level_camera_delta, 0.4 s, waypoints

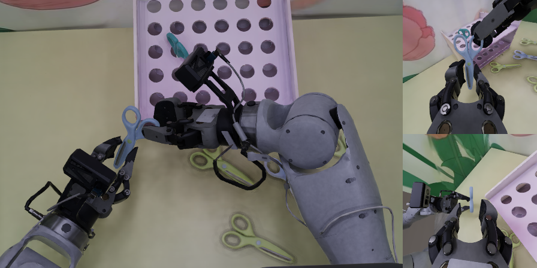R -74 846 242, -94 32 12, 31 63 71, 42. L -123 889 213, 49 20 85, 83 18 -52, 18. Camera 1037, 0 97 26, 100 0 0

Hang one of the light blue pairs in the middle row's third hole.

R484497510500500499499 L502497501501500499482
